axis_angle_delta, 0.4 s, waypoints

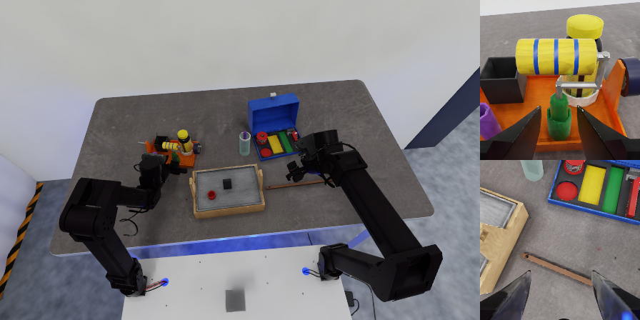R 295 -237 182, 52 23 -82, 42 -91 0, 55. L 436 214 71, 90 -19 -40, -21 -98 1, 32. Camera -127 -16 881, 55 -4 -83, -8 -100 -1

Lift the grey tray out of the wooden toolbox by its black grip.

right position: 0.0 0.0 0.0; rotation: 0.28 -0.15 0.95 0.1; gripper: 5.5
left position: -5.2 -0.9 8.7; rotation: 0.38 0.26 -0.89 15.1; gripper: 3.3
